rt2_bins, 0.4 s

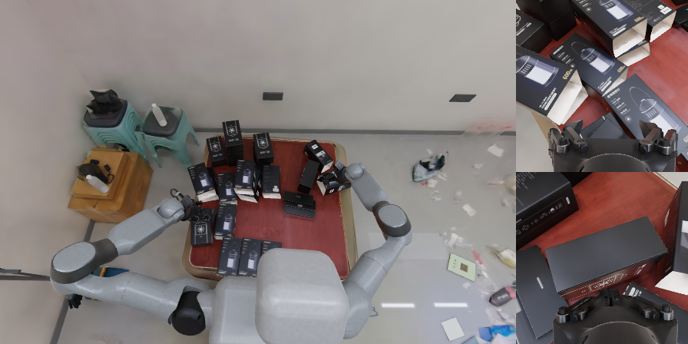R 673 -296 87, 29 37 -88, 78 -62 -1, 0. L 428 293 174, 40 -32 -86, -62 -78 0, 84. Camera 10 46 1368, 48 0 -88, 5 -100 2

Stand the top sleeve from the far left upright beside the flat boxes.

0 97 118 191 145 121 129 212 145 147 131 121 116 217 90
